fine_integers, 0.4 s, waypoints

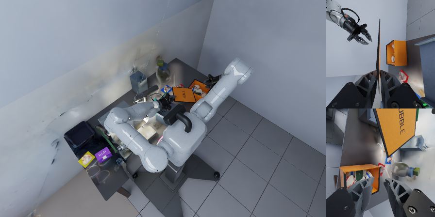R 176 -546 282, 64 16 -75, 74 15 66, 26. L 277 -286 269, -14 -96 -23, -1 23 -97, 3. Camera -181 348 1260, 38 -41 -83, -72 -69 1
17618,-54607,28221,16328,20224,7882,2576,27651,-28595,26879,-1164,-23690,18782,296

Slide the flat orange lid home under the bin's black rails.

11452,-44943,28742,14700,15847,12945,2628,27843,-28566,27254,-1318,-23669,18850,0
